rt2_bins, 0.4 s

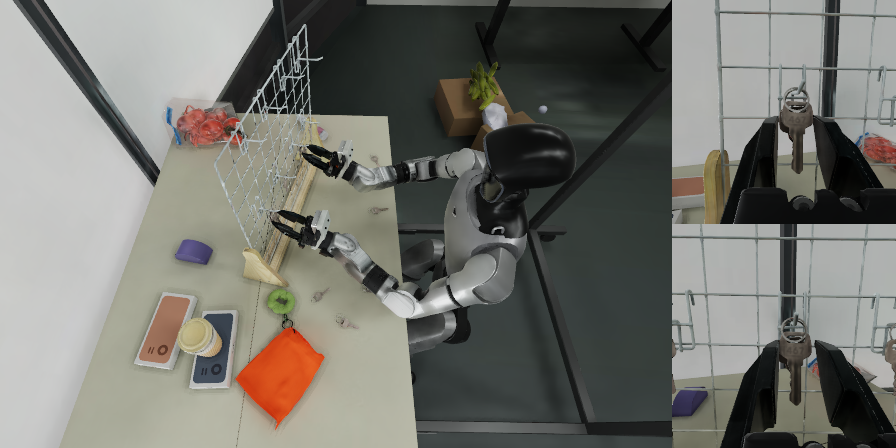R 417 -186 234, 91 -14 39, -15 -99 0, 24. L 451 22 234, 90 -15 41, -17 -99 0, 24. Camera 276 420 885, 6 -52 -85, -99 -11 0

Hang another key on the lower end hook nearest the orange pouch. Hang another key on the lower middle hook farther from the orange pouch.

0 128 129 128 127 128 128 196 128 128 128 128 128 128 194
